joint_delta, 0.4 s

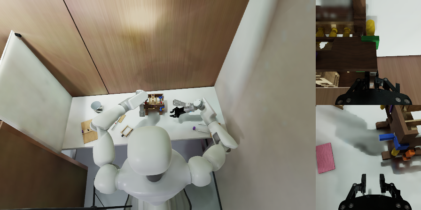R joints 56 50 -59 -74 31 15 67, 502 -161 100, 13 75 -64, 99 -16 1, 27. L joints -103 9 120 -60 22 -31 -49, 635 68 144, 49 0 -87, 3 100 2, 8. Camera -136 -29 1298, 52 -2 -85, -7 -100 -3

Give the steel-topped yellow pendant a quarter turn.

R500500500500500500500501 L507495502514511505508492
